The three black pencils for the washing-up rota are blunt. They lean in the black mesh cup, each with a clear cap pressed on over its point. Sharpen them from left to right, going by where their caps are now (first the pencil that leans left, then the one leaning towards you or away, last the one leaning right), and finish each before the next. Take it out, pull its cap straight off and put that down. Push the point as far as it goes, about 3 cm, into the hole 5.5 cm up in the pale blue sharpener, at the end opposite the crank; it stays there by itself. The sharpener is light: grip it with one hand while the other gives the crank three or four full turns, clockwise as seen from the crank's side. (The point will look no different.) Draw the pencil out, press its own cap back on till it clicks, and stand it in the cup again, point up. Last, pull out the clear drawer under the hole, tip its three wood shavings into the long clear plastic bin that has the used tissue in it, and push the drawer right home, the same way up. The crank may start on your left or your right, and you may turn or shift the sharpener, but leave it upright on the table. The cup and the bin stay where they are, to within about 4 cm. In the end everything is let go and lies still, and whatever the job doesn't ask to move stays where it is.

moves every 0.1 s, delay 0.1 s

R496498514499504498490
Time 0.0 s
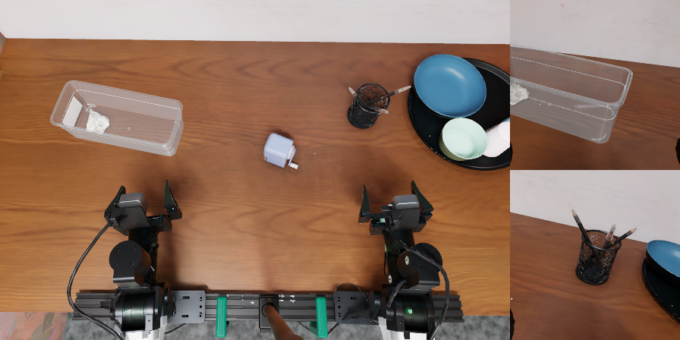C571 R570680304495510599596474507094 L438683306490514599599494511093

R493497529497508496490
R495505534493512495495
R502508535491517495489
R503496537496519495489
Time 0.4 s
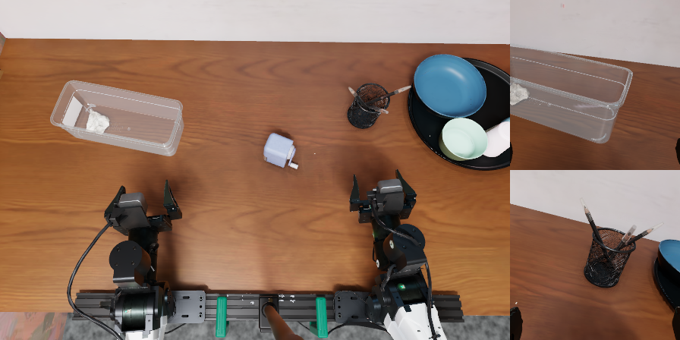C571 R564684313498517599595470507079 L438683306490514599599494511093

R502492538498518495495
R501495538497519495490
R499496540498518495490
R498492538500517496495
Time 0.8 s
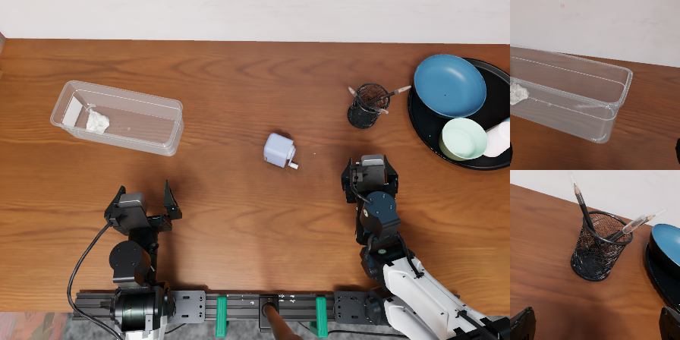C571 R562688326514526595592462497065 L438683306490514599599494511093

R497494538499517495489
R496496540498517495489
R495496537498515495495
R495497536498515495489
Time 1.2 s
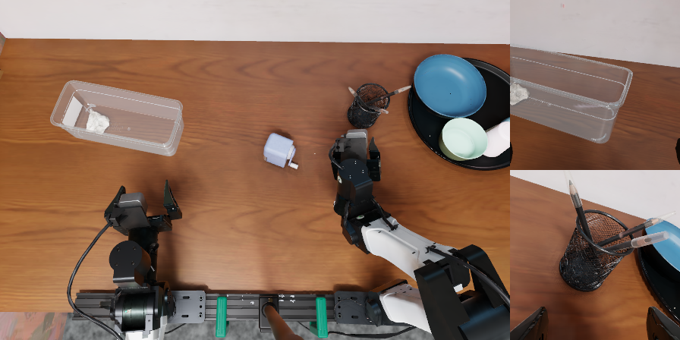C571 R560691338529531590588454487055 L438683306490514599599494511093

R493497538498515495489
R492496536499514496495
R492496533500513496490
R493495530501512497490
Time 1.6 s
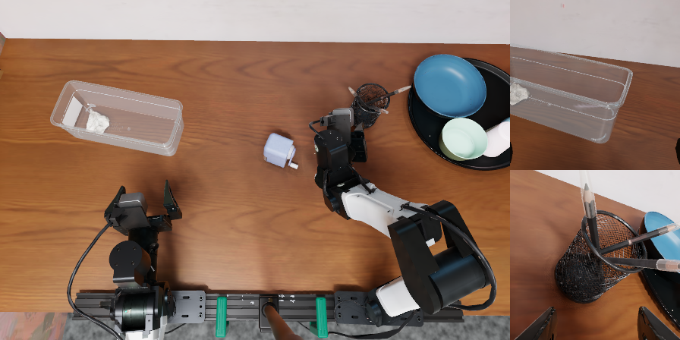C571 R558694349542536583582446482040 L438683306490514599599494511093

R494495527501511497495
R494494523502509498500
R494493519503508499500
R494493515503506499500
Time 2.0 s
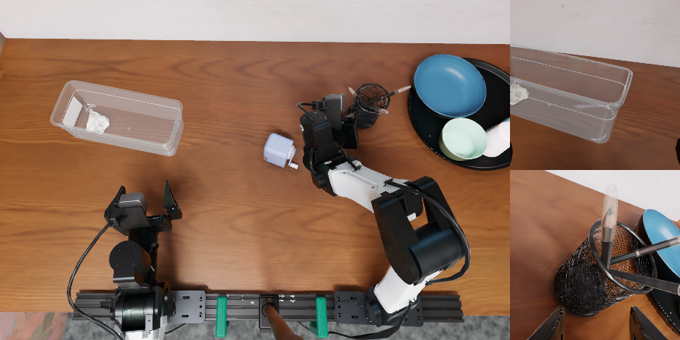C571 R557695356550537578578442477035 L438683306490514599599494511093

R495491511504505500500
R495490509505504501500
R496493505504502500500
R497497503
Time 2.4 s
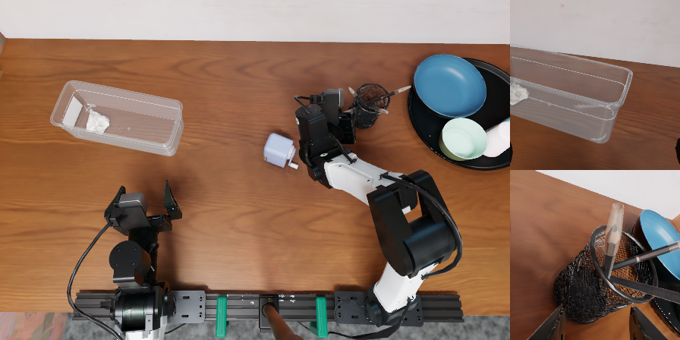C571 R557695357553536577577442474035 L438683306490514599599494511093

R498500501501501499500
R499504498499501498500
R499505498499501497500
R499504498
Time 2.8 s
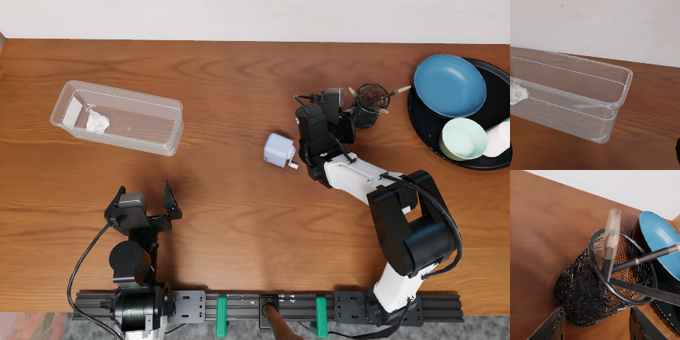C571 R557694357553536577577442474035 L438683306490514599599494511093

R499505498
R499504498
R499504498
R499504498
R499504498
R499504498
R499504498
R499502499
hold
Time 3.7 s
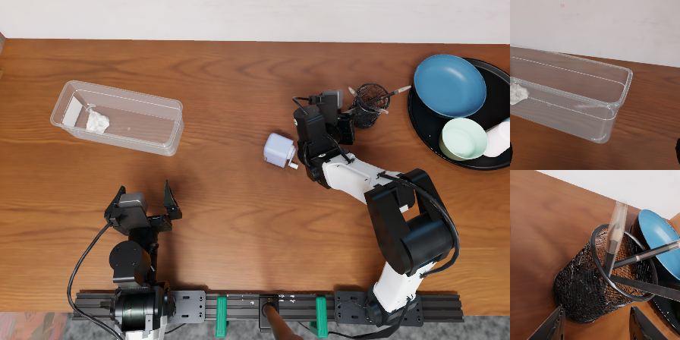C571 R556695357554536576576440474035 L438683306490514599599494511093

hold
hold
R503489513499502505500
R507478525497504510500
R507470536500505513500
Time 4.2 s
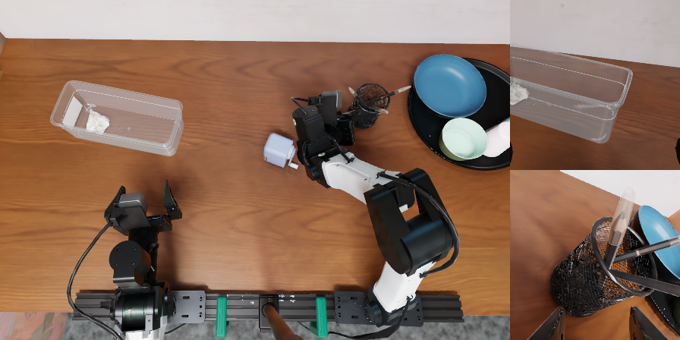C571 R557696357555541572574437479035 L438683306490514599599494511093

R508468539505505515500
R506481527505503511500
R505491522503501507500
R505494521502500504500
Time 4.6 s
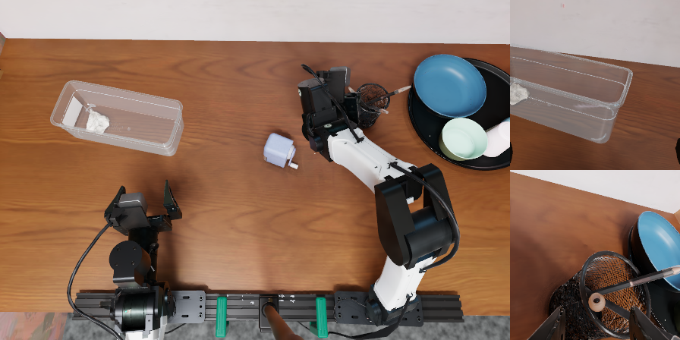C571 R558689366554544571579444475035 L438683306490514599599494511093

R507492521502500503500
R507490517
R505488514502500503500
R504487512502500503500
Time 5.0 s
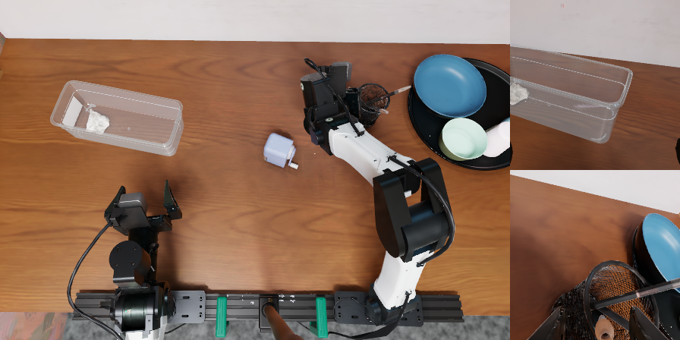C571 R559690369554545571579445474035 L438683306490514599599494511093

R503491509
R502495505501500502500
R502498503
R501500501500500500500
hold
R502500501
R503500501
R503501501
R503500501
R502500501
R502500501
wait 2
R501500501500500500465
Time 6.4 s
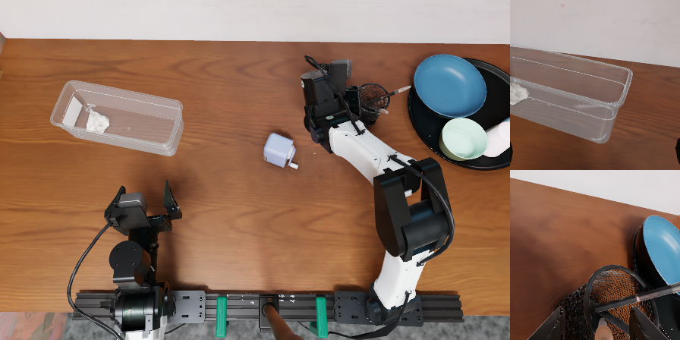C571 R559689369554545571579445475035 L438683306490514599599494511093

R501500501500500500465
R501500501500500501489
R500501501500500501492
R500501501500500501492
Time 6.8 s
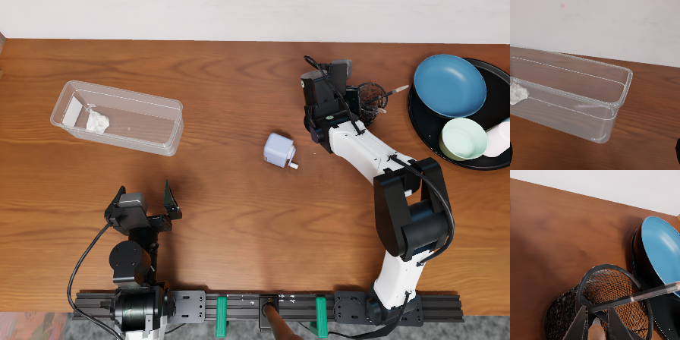C571 R560689369554544571579444475009 L438683306490514599599494511093

R500500501500500501492
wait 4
R495485506502500502492
R491470510503501503492
R487446510507501505492
R484425509512501506492
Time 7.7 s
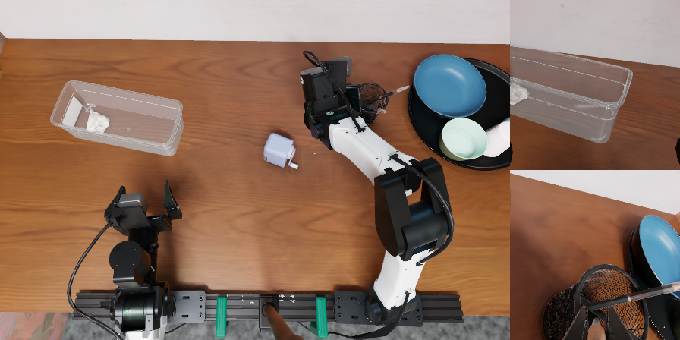C571 R559685370555547569578443476009 L438683306490514599599494511093

R480424503512500506492
R478423499512500505492
R483417496512501505492
R489412494512502504492
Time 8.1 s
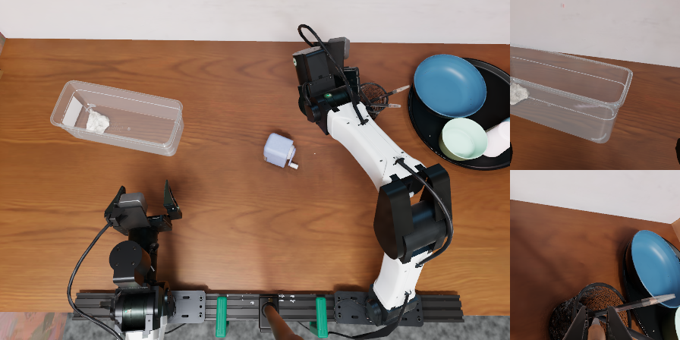C571 R553671371553547570580444477009 L438683306490514599599494511093

R490417490511501512492
R488424487511501520492
R482453484510501529492
R476478483509501536492
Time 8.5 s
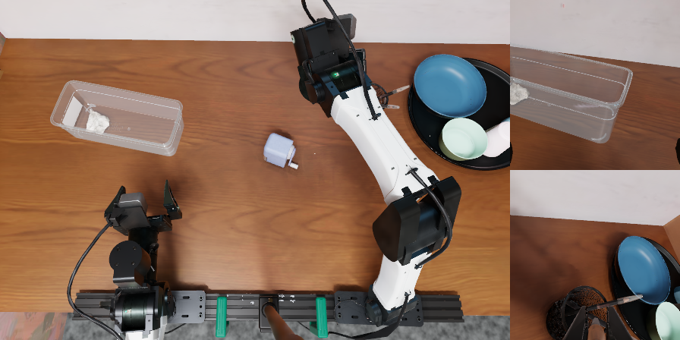C571 R551655368550552569584453475009 L438683306490514599599494511093

R475493483508501540492 L508490509499511504495
R476495485508501542492 L515481518498521507495
R476496482506501542492 L524481524494531511491
R475496481505500542492 L534478526494538512493
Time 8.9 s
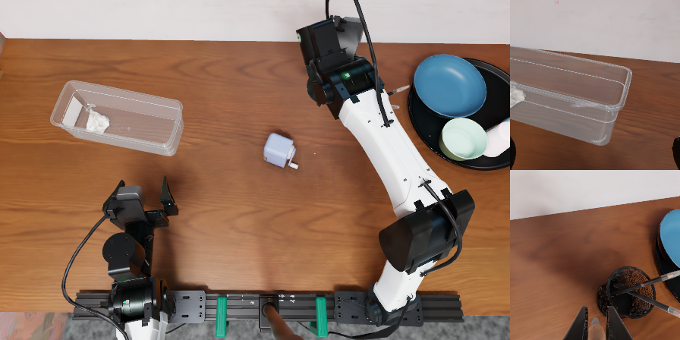C571 R544658364529564571595487472009 L438683311499520598600497502086

R475498481505500542492 L538479525495542513491
R476499481504500542492 L537480524497542513494
R475501480503500541492 L538477523499543513491
R473502481502500541492 L538476522500543513494
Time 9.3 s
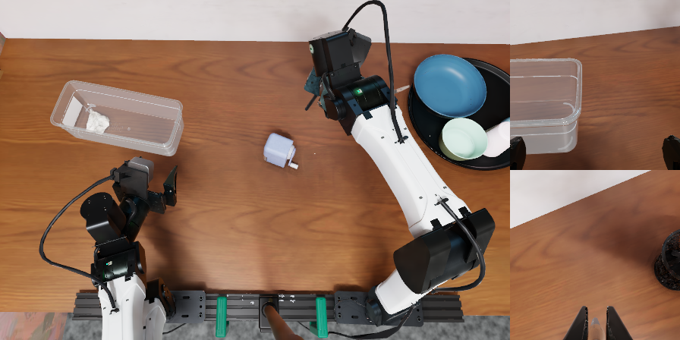C571 R537661359504568573593525472009 L448682319534535587593501464075

R472504481501499541492 L535474523502542513491
R472506481500499541492 L532473523504541513494
R471507481500498541492 L531472525506541513491
R470508481500498540492 L529473526507540512494
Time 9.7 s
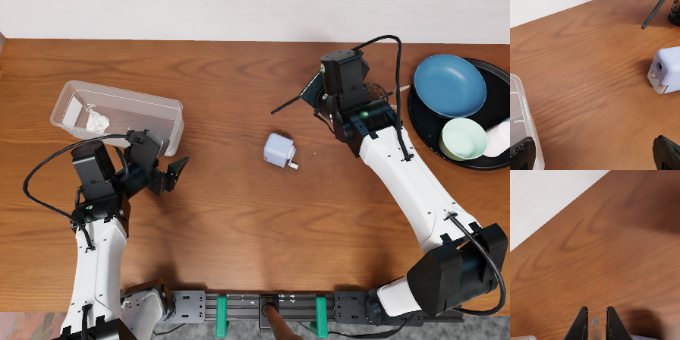C571 R529668356478563574576559473009 L457680326560549562572498431064

R470509480499498540492 L528475527508540512491
R471510480498497540492 L527476528509540511494
R469522479494497538492 L525479530510539511491
R466534479491496537492 L523482531510539511493
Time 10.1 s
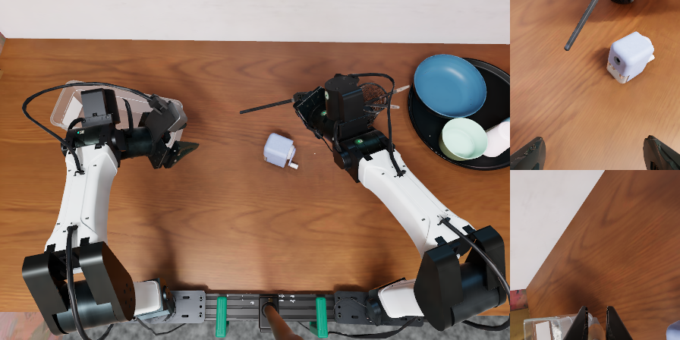C571 R520675353455548576548584475009 L466677332574560530541494409053

R465533478491496537492 L528488530510537510492
R465534477490496536492 L532495530510536509495
R459527472490497527492 L539501519511525506500
R456518470491498518492 L544504509513514503500
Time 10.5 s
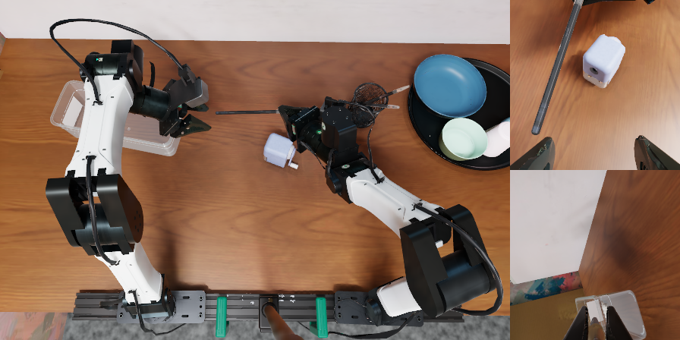C571 R510685348440531574516595473009 L476675340575566502507496400045

R469506479494500510492 L530497501509505501500
R487500490496502505492 L515491493503501500500
R500499498499503502492 L504498498500500500500
R501498499501501500492 L501510502498501500500
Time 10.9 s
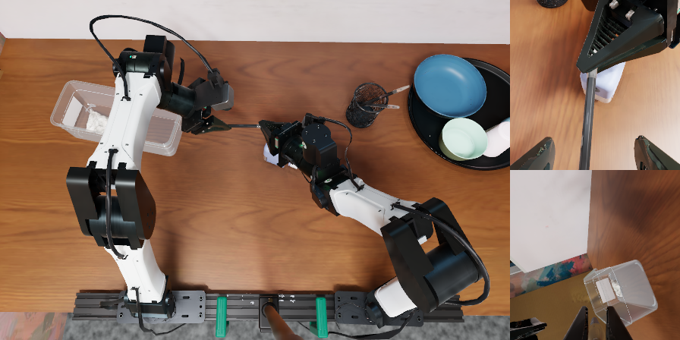C571 R502686343437530572508594468009 L484677340574567502501502400045

R500499498 L501511503
R499498497 L501510503
R499499497 L501506502
R499498497 L501503502
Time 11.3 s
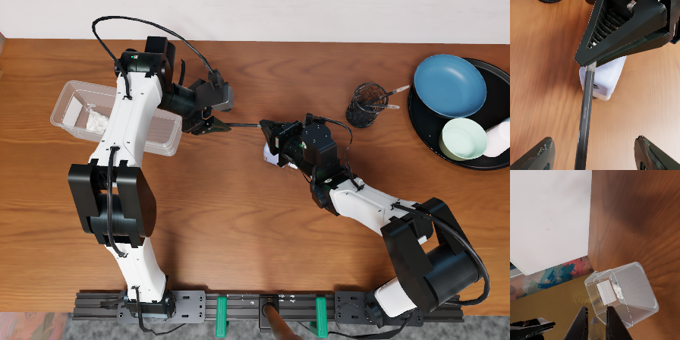C571 R502686343437530572508594468009 L484679340574567501501500400045

R499498497 L501502502
R499499497 L501502502
R499498497 L501502502
R499499497 L501502502
R499499497 L501502502
R499499497 L502502502
R499499497 L502500501
R499499497 L501498501
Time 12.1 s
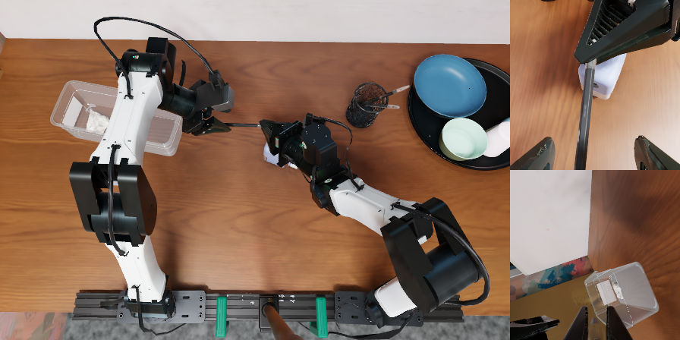C571 R502687343437530572508594468009 L484681340574567500500499400045

R499498498 L501498501
R499497498 L501498501
R499497498 L501498501
R499497499 L501498501
R499497499 L501498501
R499496499 L501498501
R499496499 L501498501
R499496499 L501498501
R499497499 L501498501
R499496499 L501498501
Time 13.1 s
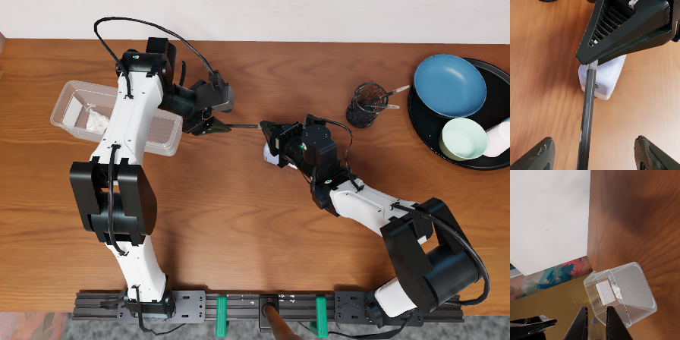C571 R503687343437530572509594468009 L484680340574567500500499400045

R499497499
R499497499
R498497499
R499497499 L508504506502502500493
R499497499 L515509511504505500493
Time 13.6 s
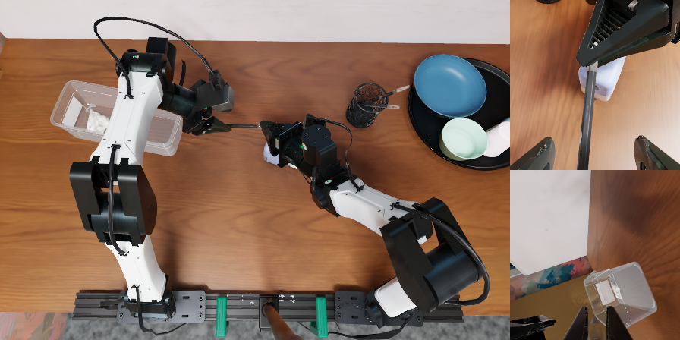C571 R503687343437530572509594468009 L484680341575567500500501400042

R499497499 L514509508503505500500
R499497499 L513514501500505501500
R499497499 L509514498499504501500
R499497499 L509515498498503501500
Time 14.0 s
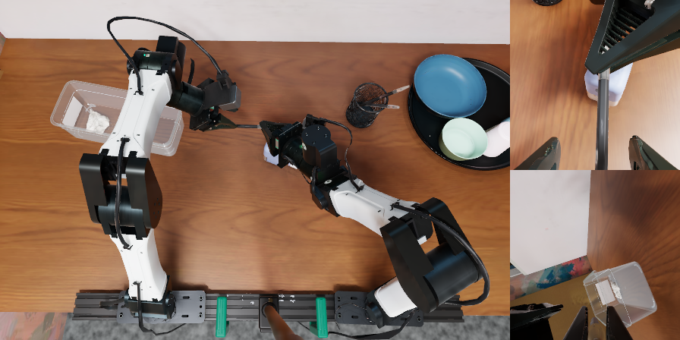C571 R502687343437530572509594468009 L488684343575567498495502400039

R500497499 L508516497498503501500
R500497500 L506513496
R500497500 L505513495498501501493
R500497500 L504514494497500501493
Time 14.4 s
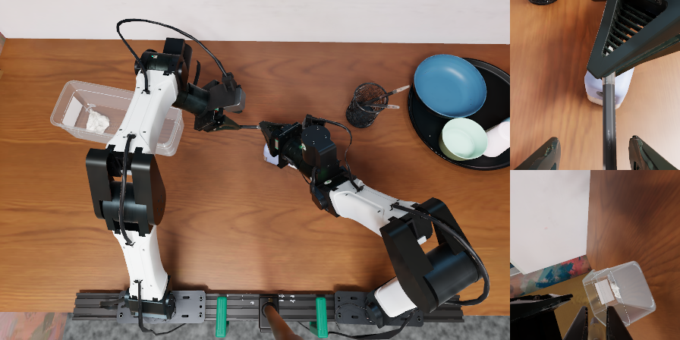C571 R502687343437530572509594469009 L490687344575567497494503400036

R500497500 L505516492495500501500
R500497500 L505515492495499501500
R500497500 L505516493495499501500
R500497500 L504514492494499501500
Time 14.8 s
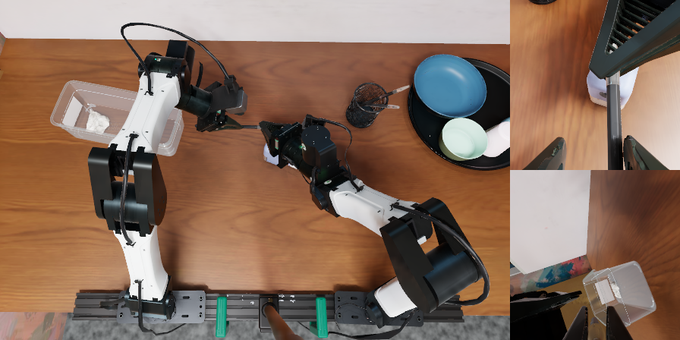C571 R502687343437530572509595469009 L491689344575567497493504400033

R500497500 L503511492494499501500
R500497500 L502509492496500501500
R500497500 L501509492497501501500
R500497500 L502509493497501501500
